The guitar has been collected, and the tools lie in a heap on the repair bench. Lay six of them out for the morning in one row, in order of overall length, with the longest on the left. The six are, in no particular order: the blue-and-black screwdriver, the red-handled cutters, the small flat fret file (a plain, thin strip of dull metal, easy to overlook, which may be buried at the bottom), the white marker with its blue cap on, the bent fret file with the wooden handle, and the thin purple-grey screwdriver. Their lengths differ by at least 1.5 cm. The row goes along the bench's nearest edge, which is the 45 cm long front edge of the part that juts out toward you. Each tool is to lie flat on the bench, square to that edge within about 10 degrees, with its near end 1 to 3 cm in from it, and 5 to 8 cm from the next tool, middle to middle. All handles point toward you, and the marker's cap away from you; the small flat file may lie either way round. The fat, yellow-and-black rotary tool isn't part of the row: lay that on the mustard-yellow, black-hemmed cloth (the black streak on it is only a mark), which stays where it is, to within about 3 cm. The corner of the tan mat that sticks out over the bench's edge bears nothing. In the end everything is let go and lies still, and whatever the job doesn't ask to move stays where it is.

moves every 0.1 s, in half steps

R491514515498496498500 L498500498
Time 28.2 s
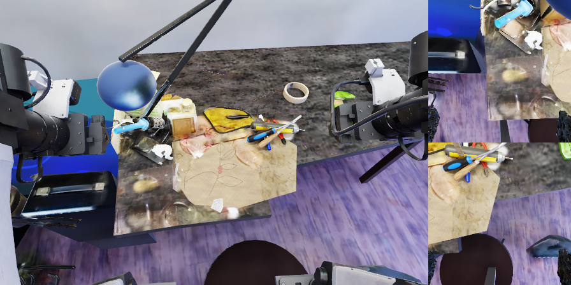C557 R569602323497589545600501506094 L432600314497589546600500508094

R481528530494494497500 L496500496
R471546549492488497500 L491500493
R466558560489484495500 L487500489502500502500
R470560563491484495500 L484500486
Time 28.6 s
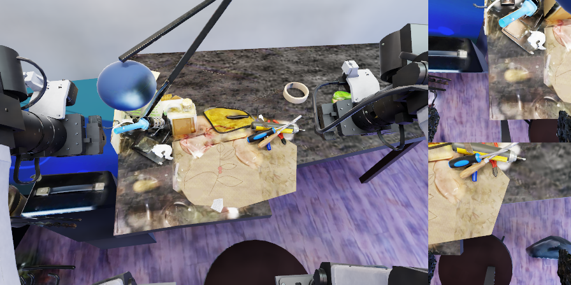C557 R563609330493592540599501514094 L430601314496589545600500510094

R469552568495484494500 L484498482504502502500
R467546572497484494500 L484494480508504503500
R465542574499482494500 L486490477510506503500
R463540574500482496481 L486488477510506503500
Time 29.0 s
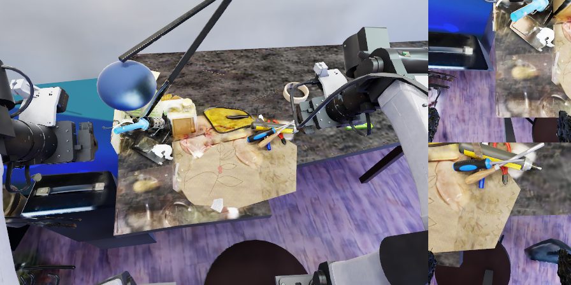C557 R557619340491594534597501523090 L425602311494589545599501511094

R464536576502480498481 L484488478510506503500
R460530578502480500490 L484490478510506503500
R470512559504484500500 L492492485510508501500
R467518556504484500481 L492490485510508501500
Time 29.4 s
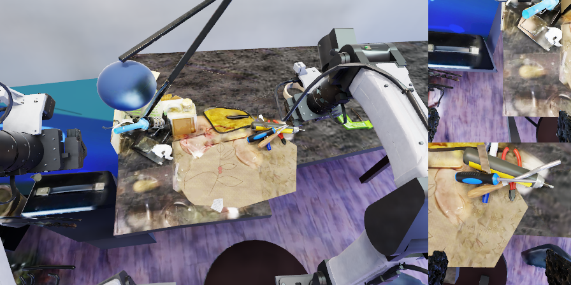C557 R553626349490595531595500530072 L421601308492588547599502512094

R463524554502482502481 L490490483510510503500
R456536565498478502489 L484490480510508503500
R463530552498482502500 L492490485510508503500
R461534548496480504480 L494488484510508503500
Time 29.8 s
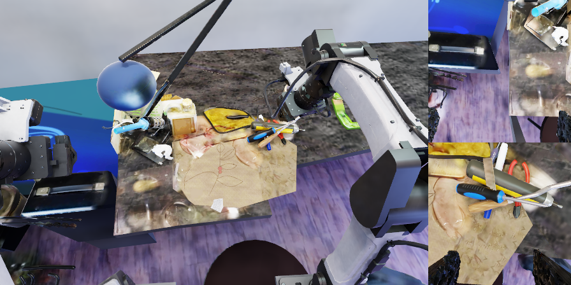C557 R548633357489595528593501537053 L417601305491587549599503513094

R459532548496480504481 L492490485510510503500
R452538559494478505490 L486490479510508503500
R450554557492476505490 L486490479510508503500
R453562551493478507490 L490490481512510503500
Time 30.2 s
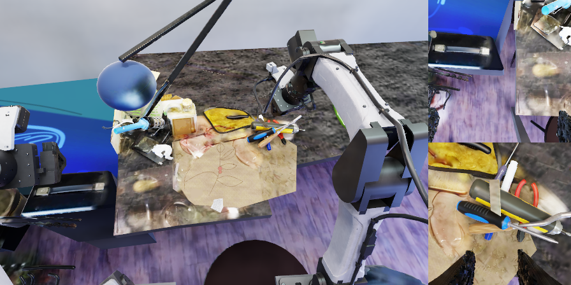C557 R543641366486596524589502545032 L413601301490586550599504514094

R460554542495480507494 L494490484510510503500
R471548529497486506500 L499492488510510503500
R480540518499490506500 L503490492510510503500
R485538508498492504500 L503492492508510503500
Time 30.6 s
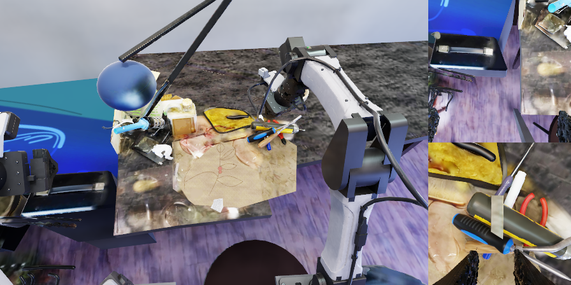C557 R541648371484596522587503549030 L410601299489585552599505513094

R486542499496494504500 L505490493508508503500
R487544495492494503500 L508490497508508501500
R489540493492496503500 L510490497508506501500
R491536493492496505500 L510490497508506501500
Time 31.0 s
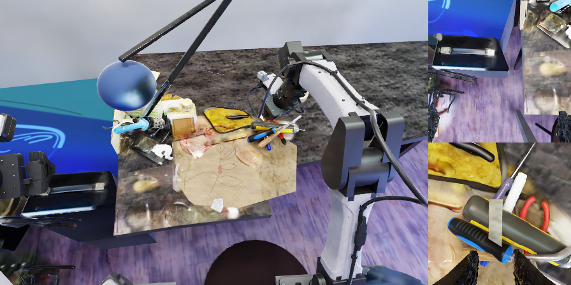C557 R541652371484596522587503549030 L409601298489584553599505512094

R493536491492496505500 L510490499508506499500
R493536489492496505500 L510490499508506499500
R495536490492496503500 L510492499506506499500
R495534490492496503500 L510492499506506499500
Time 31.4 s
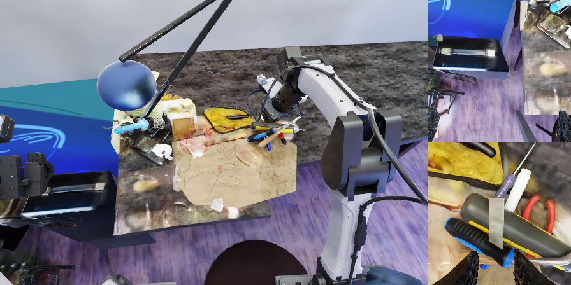C557 R541655371484596521587504549030 L409601298489584553599506512094

R495526492492498503500 L510492499506506499500
R495524490492498503500 L510492499506504499500
R495522490492498503500 L512492501506504499500
R495522488492498503500 L512492501506504499500
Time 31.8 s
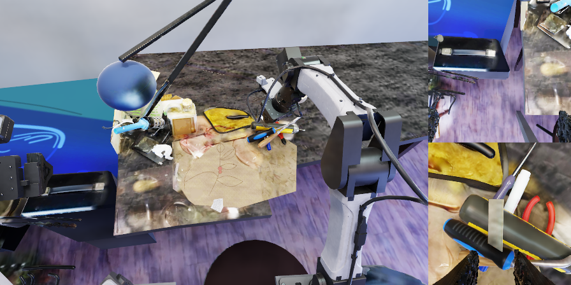C557 R541655371484596521587504550030 L409601298489584553599506512094

R495522488492498503500 L512492501506504499500
R495522488492498503500 L512492501506504499500
R495520490492498503500 L512492501506504499500
R495518490492498503500 L512492501506504499500
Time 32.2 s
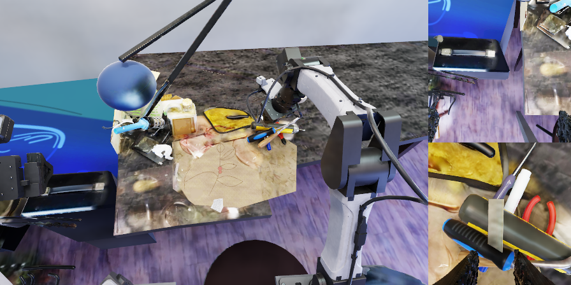C557 R541656371484596521587504550030 L409601298489583554599506511094

R495518488492498503500 L510494501506504499500
R495518490492498503500 L508496499
R495518490492498503500 L504498500
R495518490492498503500
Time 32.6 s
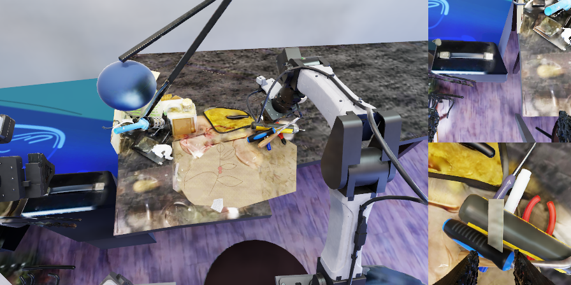C557 R541656371484596521587504550030 L410600298490582556599505510094

R495518488492498503500
R495518490492498503500
R495516490492498503500
R495516490492498503500
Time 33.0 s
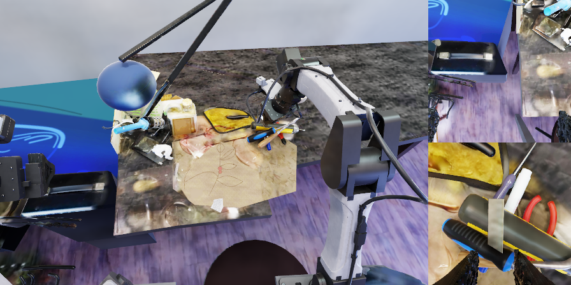C557 R541656371484597521587504550030 L410600298490582556599505510094

R495514490494498503500
R495512490494498503500
R495510490494498503500
R495512490494498503500
R495512490494498503500
R497510490494498503500
R497510490494498503500
R495510490494498503500
R495512490494498503500
R489512493492496503500
R485510493490496503500
R483510496490494503500
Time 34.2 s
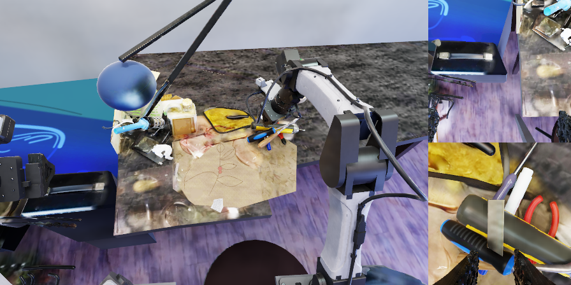C557 R541658371484597520587505550030 L410600298490582556599505510094

R480506498490496501500
R479504496490496499500
R481506496492498499500
R487512495492500499500
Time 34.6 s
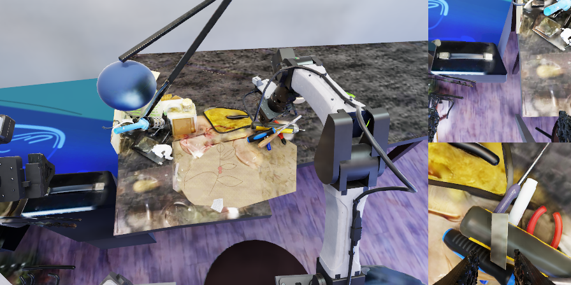C557 R538659373483597519586505551030 L410600298490582556599505510094

R493514493492502499500
R495514492494502499500
R495516492494502499500
R495518490494502499500
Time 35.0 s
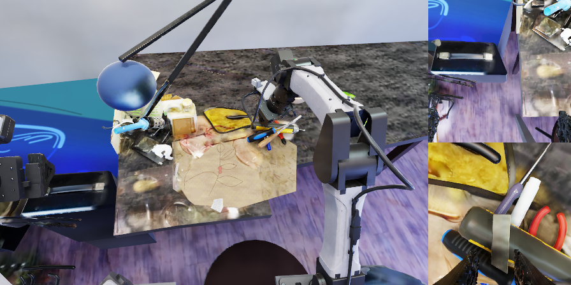C557 R538660373484597518586505551030 L410600298490582556599505510094

R497524486492502497500
R497526486492502497500
R497530486490502497500
R497534486490502497500
R497536486490502497500
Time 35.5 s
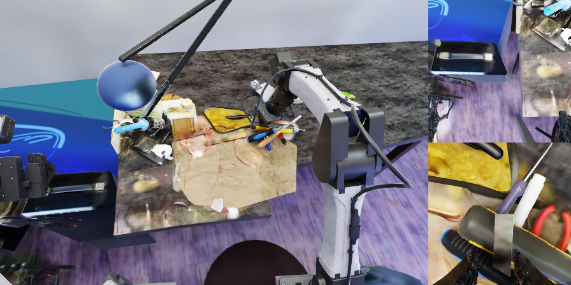C557 R538662372484597516586506551030 L410600298490582556599505510094

R496534484492502497500
R497530486492502497500
R497528488492502497500
R499526490494502499500
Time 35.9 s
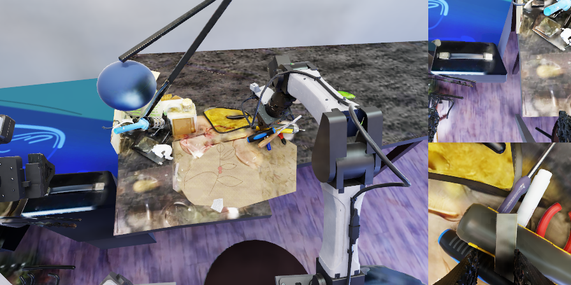C557 R538664371484598515586507551029 L410600298490582556599505510094

R500500500500500500500
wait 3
R500488502
R498476504502500500500
R503476506
R505478508
R506488501500500500504
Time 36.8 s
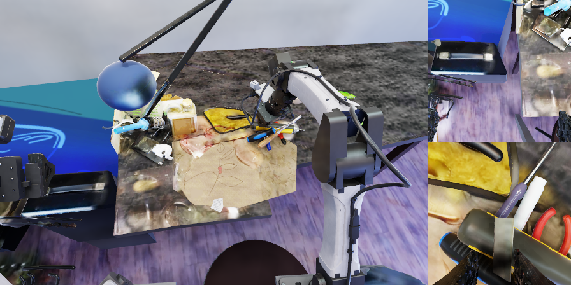C557 R538662373484597517586506551030 L410600298490582556599505510094

R508498495
R507504493
R507504491
R507504489
